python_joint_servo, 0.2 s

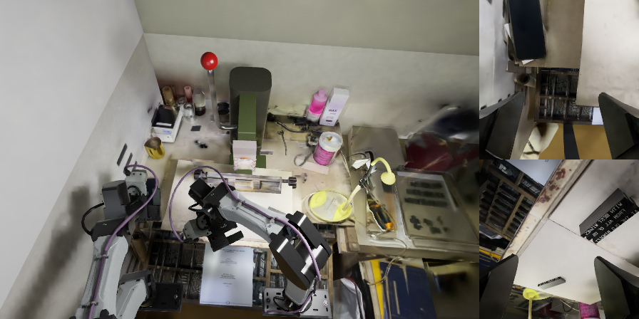R joints 51 100 71 -60 -4 -69, 208 -9 80, -4 7 -100, 87 49 0, 86. L joints 14 53 33 -26 10 10, 253 268 114, 70 0 -71, 0 -100 1, 87. Camera -83 -37 947, 54 0 -84, 4 -100 2
right.servo_j([0.883, 1.747, 1.246, -1.047, -0.077, -1.204])
right.gripper.move(0.086)
left.servo_j([0.239, 0.928, 0.572, -0.451, 0.171, 0.170])
left.gripper.move(0.087)

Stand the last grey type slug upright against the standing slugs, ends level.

right.servo_j([0.740, 1.611, 1.167, -0.888, -0.280, -0.843])
right.gripper.move(0.087)
